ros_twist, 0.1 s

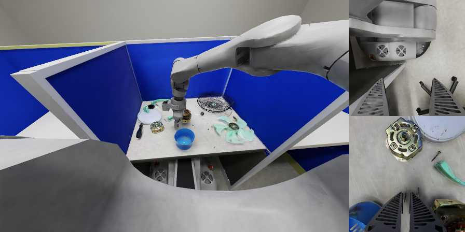R 235 57 31, 1 6 -100, 99 -15 0, 19. L -179 279 -78, 16 0 -99, -99 0 -16, 119. Base. Head 4 42. Camera -240 28 556, 75 7 -66, 6 -100 -3

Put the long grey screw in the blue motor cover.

right_twist: {linear: {x: -0.005, y: 0.004, z: -0.013}, angular: {x: 0.00, y: 0.00, z: 0.00}}
right_gripper: {position: 0.019}
left_twist: {linear: {x: 0.000, y: 0.000, z: 0.000}, angular: {x: 0.00, y: 0.00, z: 0.00}}
left_gripper: {position: 0.119}
cmd_vel: {linear: {x: 0.000, y: 0.000}, angular: {z: 0.00}}
head: {pan: 0.00, tilt: 0.00}
